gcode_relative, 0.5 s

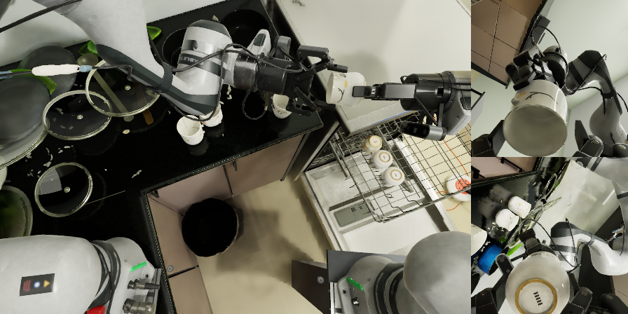R 399 -205 216, 2 100 -8, -52 7 85, 72. L 395 -180 227, -27 -96 10, 50 -5 86, 82. Camera 66 -2 718, 32 6 -94, 7 -100 -4

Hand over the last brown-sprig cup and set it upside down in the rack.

T1 G91 G1 X-8.3 Y-51.2 Z-13.5 A-6.2 B0.9 C0.1 S31.9
T2 G91 G1 X5.2 Y39.4 Z-1.5 A2.0 B-3.2 C-1.4 S89.0
